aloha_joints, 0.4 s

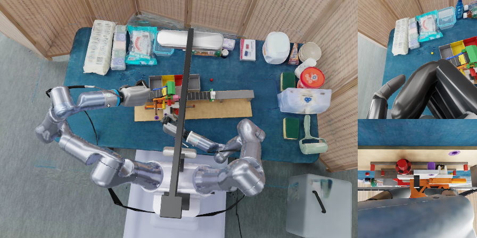R joints 56 -115 -10 -76 -90 69 -110, 311 63 90, 86 13 -50, -15 99 0, 24, tips -11 100 117, -23 128 134, -28 81 85, -45 82 78, -63 85 73. L joints -24 -68 -140 -119 63 -93 72, 310 200 396, 60 33 -73, 2 -92 -39, 39, tips -3 89 125, 14 127 148, 16 84 79, 34 89 74, 51 87 66. Camera -70 -10 1304, 29 3 -96, 9 -100 0
[-0.424, -1.192, -2.438, -2.081, 1.096, -1.618, 1.252, 0.38, -0.003, 0.089, 0.125, 0.014, 0.127, 0.148, 0.016, 0.084, 0.079, 0.034, 0.089, 0.074, 0.051, 0.087, 0.066, 0.984, -2.013, -0.167, -1.328, -1.570, 1.210, -1.924, 0.23, -0.011, 0.100, 0.117, -0.023, 0.128, 0.134, -0.028, 0.081, 0.085, -0.045, 0.082, 0.078, -0.063, 0.085, 0.073]

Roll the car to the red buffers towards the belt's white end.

[-0.424, -1.192, -2.438, -2.081, 1.096, -1.618, 1.252, 0.42, -0.003, 0.089, 0.125, 0.014, 0.127, 0.148, 0.016, 0.084, 0.079, 0.034, 0.089, 0.074, 0.051, 0.087, 0.066, 1.006, -2.048, -0.155, -1.203, -1.572, 1.205, -1.827, 0.29, -0.011, 0.100, 0.116, -0.023, 0.128, 0.134, -0.028, 0.081, 0.085, -0.045, 0.082, 0.078, -0.063, 0.085, 0.073]
